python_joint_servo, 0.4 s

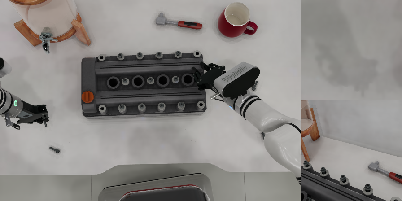R joints -2 107 -110 -103 -144 -40 170, 405 -150 123, 67 38 -63, 46 -89 -5, 22. L joints -35 -85 106 56 111 87 -198, 318 308 70, -11 -20 -97, 23 -96 17, 12. Camera 160 12 972, 20 -2 -98, -10 -99 0
right.servo_j([-0.040, 1.863, -1.914, -1.793, -2.508, -0.691, 2.969])
right.gripper.move(0.022)
left.servo_j([-0.609, -1.487, 1.844, 0.970, 1.934, 1.513, -3.448])
left.gripper.move(0.012)

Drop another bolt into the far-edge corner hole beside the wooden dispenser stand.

right.servo_j([-0.112, 1.806, -1.862, -1.931, -2.498, -0.893, 3.042])
right.gripper.move(0.023)
left.servo_j([-0.586, -1.470, 1.793, 1.068, 1.891, 1.485, -3.371])
left.gripper.move(0.000)
